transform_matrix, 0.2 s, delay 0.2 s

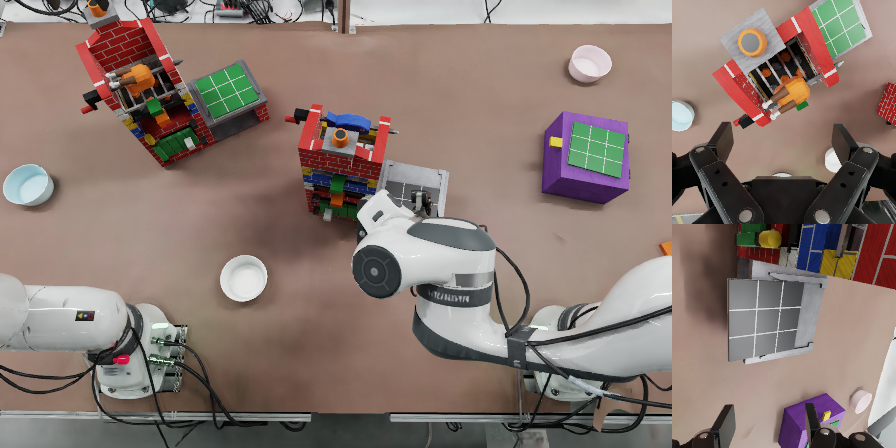R 208 -153 297, 49 -38 -78, 85 3 52, 59. L 546 501 492, 0 -4 -100, -5 -100 4, 88. Camera -68 31 1063, 32 0 -95, 1 -100 0
right matrix: 0.177 0.852 0.493 0.208 0.924 0.029 -0.381 -0.153 -0.339 0.523 -0.782 0.297; gripper: 0.059
left matrix: 0.999 -0.054 0.001 0.546 -0.054 -0.998 -0.041 0.501 0.003 0.041 -0.999 0.492; gripper: 0.088

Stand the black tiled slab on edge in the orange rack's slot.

right matrix: 0.234 0.446 0.864 0.198 0.949 0.089 -0.303 -0.140 -0.212 0.891 -0.402 0.211; gripper: 0.058
